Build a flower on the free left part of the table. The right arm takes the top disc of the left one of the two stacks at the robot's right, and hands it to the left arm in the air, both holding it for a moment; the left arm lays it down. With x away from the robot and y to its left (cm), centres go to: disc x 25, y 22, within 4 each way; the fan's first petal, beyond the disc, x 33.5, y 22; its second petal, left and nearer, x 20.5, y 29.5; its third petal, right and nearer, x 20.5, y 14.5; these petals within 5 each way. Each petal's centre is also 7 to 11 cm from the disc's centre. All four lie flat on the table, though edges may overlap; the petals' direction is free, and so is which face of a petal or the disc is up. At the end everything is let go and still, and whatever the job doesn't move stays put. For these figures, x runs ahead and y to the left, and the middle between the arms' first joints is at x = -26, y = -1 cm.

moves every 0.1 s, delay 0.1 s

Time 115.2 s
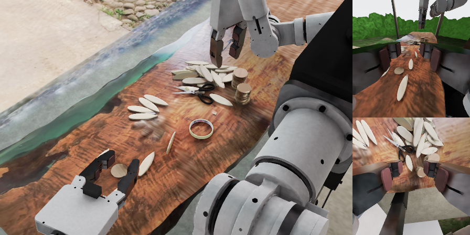C548 R543708511499600500581501558072e568669483 L462710399537521590592503461071e491694260

hold
hold
L500500500500500500507
hold
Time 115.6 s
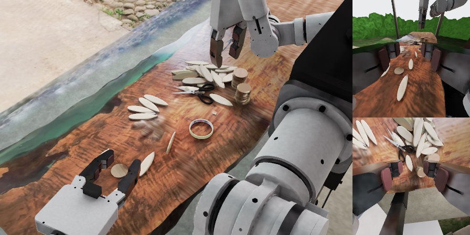C548 R543708511499600500581501558072e568669483 L462710399537521590592503461072e491694260

hold
L500500500500500500506
hold
hold
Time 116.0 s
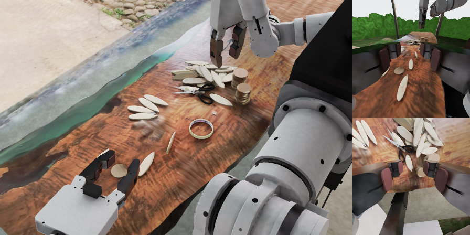C548 R543708511499600500581501558072e568669483 L462710399537521590592503461068e491694260

L500500500500500500507
hold
hold
hold
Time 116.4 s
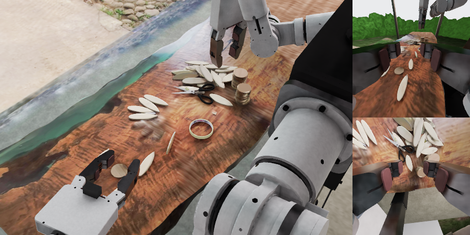C548 R543708511499600500581501558073e568669483 L462710399537521590592503461072e491694260

hold
hold
hold
hold
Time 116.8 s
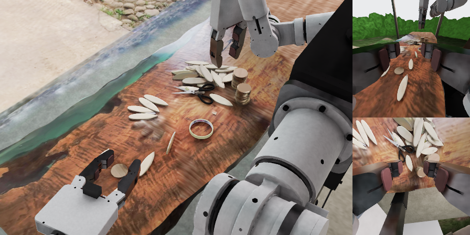C548 R543708511499600500581501558073e568669483 L462710399537521590592503461071e491694260

hold
hold
hold
hold
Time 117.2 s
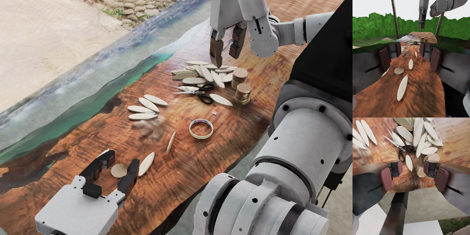C548 R543708511499600500581501558074e568669483 L462710399537521590592503461069e491694260

hold
hold
hold
hold
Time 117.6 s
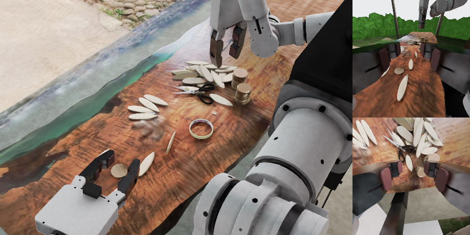C548 R543708511499600500581501558074e568669483 L462710399537521590592503461072e491694260

hold
hold
hold
hold
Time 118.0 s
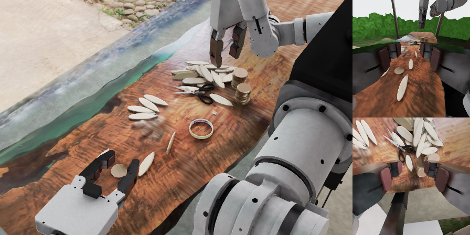C548 R543708511499600500581501558075e568669483 L462710399537521590592503461067e491694260

done
